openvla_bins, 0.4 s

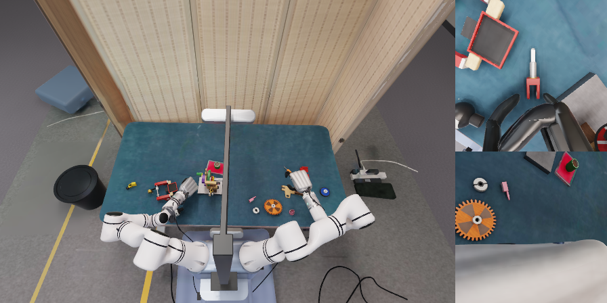R 309 153 1203, -58 19 79, -22 -97 7, 35, tips -26 93 124, -43 121 147, -35 73 84, -48 74 69, -61 80 56. L -229 223 1346, -4 51 86, 70 -60 38, 34, tips 28 90 117, 53 122 138, 44 73 82, 57 75 69, 70 80 55. Camera 1303, 1 -54 -84

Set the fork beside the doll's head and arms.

128 128 128 128 128 128 97 128 128 128 128 128 128 128 128 128 128 128 128 128 128 128 124 127 128 89 164 107 99 128 128 128 128 128 128 128 128 128 128 128 128 128 128 128
